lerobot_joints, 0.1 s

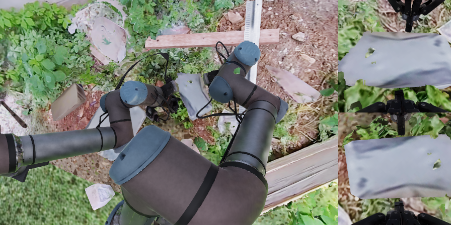R joints 76 -47 98 -120 -81 42, 564 -339 9, -30 23 -93, 81 57 -13, 0. L joints 30 -39 93 -164 -92 -194, 477 -207 23, 14 -31 -94, -73 -67 12, 0. Camera 405 -364 955, 1 18 -98, 33 -93 -17
{"right_j1.pos": 76.3, "right_j2.pos": -47.1, "right_j3.pos": 97.9, "right_j4.pos": -120.0, "right_j5.pos": -81.0, "right_j6.pos": 41.9, "right_grip.pos": 0, "left_j1.pos": 29.8, "left_j2.pos": -39.2, "left_j3.pos": 93.0, "left_j4.pos": -164.2, "left_j5.pos": -91.8, "left_j6.pos": -193.8, "left_grip.pos": 0}

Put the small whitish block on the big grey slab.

{"right_j1.pos": 76.3, "right_j2.pos": -46.9, "right_j3.pos": 98.0, "right_j4.pos": -120.3, "right_j5.pos": -81.1, "right_j6.pos": 41.9, "right_grip.pos": 0, "left_j1.pos": 29.8, "left_j2.pos": -39.2, "left_j3.pos": 93.0, "left_j4.pos": -164.5, "left_j5.pos": -91.8, "left_j6.pos": -193.7, "left_grip.pos": 0}
